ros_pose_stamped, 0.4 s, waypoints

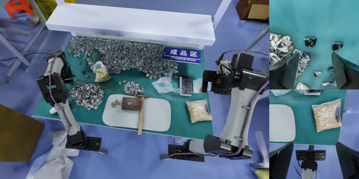R 268 -351 308, 46 1 -89, -2 -100 -3, 87. L 415 507 42, -4 31 -95, 89 44 10, 67. Camera -86 0 929, 46 3 -89, 9 -100 1
right_pose: {position: {x: 0.2684, y: -0.3511, z: 0.3075}, orientation: {x: -0.971, y: 0.013, z: -0.237, w: 0.010}}
right_gripper: {position: 0.0870}
left_pose: {position: {x: 0.4145, y: 0.5068, z: 0.0417}, orientation: {x: -0.515, y: -0.843, z: -0.123, w: 0.099}}
left_gripper: {position: 0.0667}

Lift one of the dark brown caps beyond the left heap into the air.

left_pose: {position: {x: 0.4073, y: 0.5082, z: 0.0353}, orientation: {x: -0.517, y: -0.841, z: -0.112, w: 0.113}}
left_gripper: {position: 0.0657}
